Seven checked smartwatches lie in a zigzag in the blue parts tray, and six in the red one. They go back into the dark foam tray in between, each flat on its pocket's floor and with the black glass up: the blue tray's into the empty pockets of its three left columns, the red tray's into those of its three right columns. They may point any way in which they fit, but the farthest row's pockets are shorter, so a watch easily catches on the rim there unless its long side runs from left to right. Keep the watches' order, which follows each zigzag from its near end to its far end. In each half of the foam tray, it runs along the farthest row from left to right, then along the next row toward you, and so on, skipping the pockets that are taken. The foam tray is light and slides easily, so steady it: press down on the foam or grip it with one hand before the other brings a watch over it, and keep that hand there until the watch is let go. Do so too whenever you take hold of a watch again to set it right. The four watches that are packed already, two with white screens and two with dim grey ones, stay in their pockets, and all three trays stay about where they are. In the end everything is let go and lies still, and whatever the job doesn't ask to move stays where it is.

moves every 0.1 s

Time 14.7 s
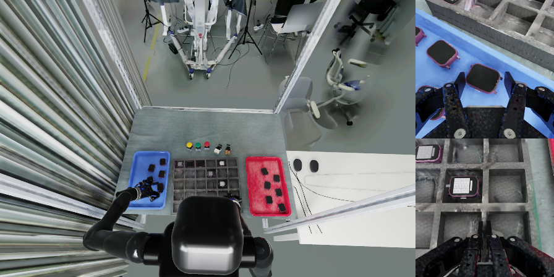C561 R535812321497582557600502503007e561774229 L426816334559570539445500583061e381742260

L502505504
L503503501
L501502500500501500460e497494507
L500502500500501500460e496492508
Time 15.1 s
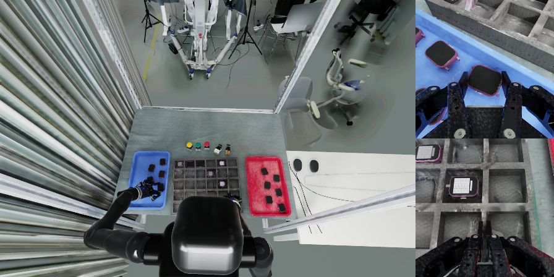C561 R535812321497582557600502503007e561774229 L427817334560570540445500583053e381742262

L498497500500500501460
L499493500500499501460
L500482500500498500460
L500474500500496499490
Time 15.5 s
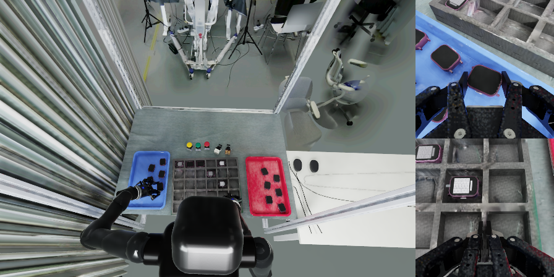C561 R535812321497582557600502503007e561774229 L427812335558571541443499582053e380739261

L509471508500479499490e489485489
L519472515500462500490e498499486
L532484515499459499490
L528494509499473497490
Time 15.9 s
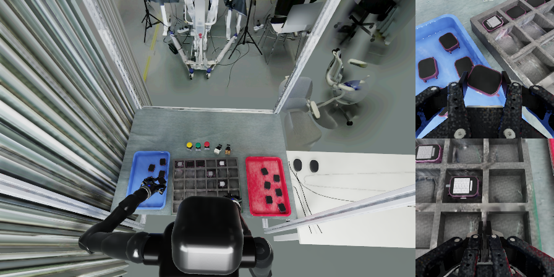C561 R535812321497582557600502503007e561774229 L432803341532571563412498548053e382742258

L536499514500470496490
L534500523500460499490
L551499526501458497490
L549499525502464497490e581548534
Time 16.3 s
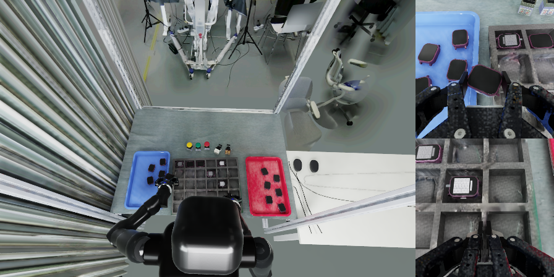C561 R535812321497582557600502503007e561774229 L443804349493571570400497493053e403760264

L544499524503470498490e595543517
L531506516501475498490
L527512508500480497490
L515510505500488499490
